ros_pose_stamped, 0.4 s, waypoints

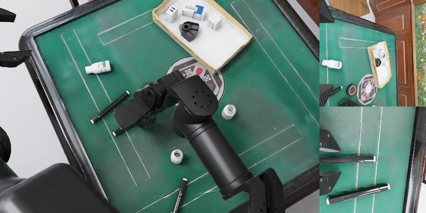R 333 158 28, -22 20 -96, 26 96 14, 40. L 265 456 254, 76 -27 -59, -36 -93 -3, 108. Camera 166 -80 968, 24 21 -95, 67 -74 0
right_pose: {position: {x: 0.3331, y: 0.1577, z: 0.0282}, orientation: {x: -0.121, y: -0.982, z: -0.086, w: 0.120}}
right_gripper: {position: 0.0396}
left_pose: {position: {x: 0.2647, y: 0.4559, z: 0.2544}, orientation: {x: 0.876, y: -0.169, z: 0.446, w: 0.069}}
left_gripper: {position: 0.1078}

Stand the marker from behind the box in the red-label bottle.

right_pose: {position: {x: 0.3332, y: 0.1563, z: 0.0171}, orientation: {x: -0.121, y: -0.981, z: -0.085, w: 0.121}}
